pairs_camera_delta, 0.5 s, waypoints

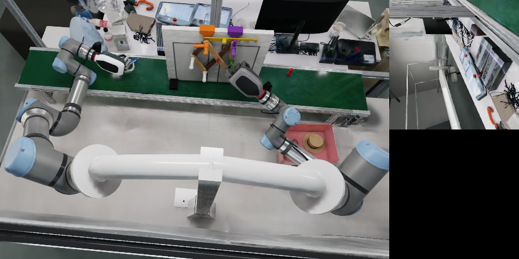R 185 -316 1414, -49 -48 73, -67 -33 -67, 13, tips -36 114 196, -34 144 197, -24 122 123, -46 121 109, -64 115 91. L -372 -395 1647, 47 -15 87, 74 61 -29, 14, tips 40 114 192, 37 144 194, 26 121 119, 47 120 105, 66 113 87. Camera 1623, 0 -40 -92

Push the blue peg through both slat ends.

R: position x=+35 y=-2 z=-4 rotation rx=+0.8 ry=-17.3 rz=+7.5 grip=-13 thumb thumb_x=+0 thumb_y=+0 thumb_z=+0 index index_x=+0 index_y=+0 index_z=+0 middle middle_x=+0 middle_y=+0 middle_z=+0 little little_x=+0 little_y=+0 little_z=+0 | L: position x=+90 y=+67 z=-72 rotation rx=-10.5 ry=+2.9 rz=-16.7 grip=-14 thumb thumb_x=+0 thumb_y=+0 thumb_z=+0 index index_x=+0 index_y=+0 index_z=+0
